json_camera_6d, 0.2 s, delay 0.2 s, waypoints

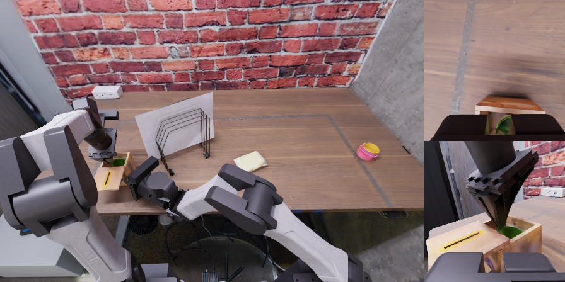R -294 141 686, -86 -36 35, 50 -53 69, 0. L -355 75 695, -15 34 93, 99 -3 17, 2. Camera 630, -1 -70 -72
{"right": {"position": [-0.294, 0.141, 0.686], "rotation": [0.066, -0.769, -0.636, 0.499, -0.527, 0.688], "gripper": 0.000}, "left": {"position": [-0.355, 0.075, 0.695], "rotation": [-0.083, -0.940, 0.330, 0.986, -0.029, 0.165], "gripper": 0.002}}

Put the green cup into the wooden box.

{"right": {"position": [-0.294, 0.142, 0.687], "rotation": [0.070, -0.768, -0.637, 0.494, -0.528, 0.691], "gripper": 0.000}, "left": {"position": [-0.355, 0.077, 0.708], "rotation": [-0.077, -0.950, 0.302, 0.985, -0.026, 0.169], "gripper": 0.000}}
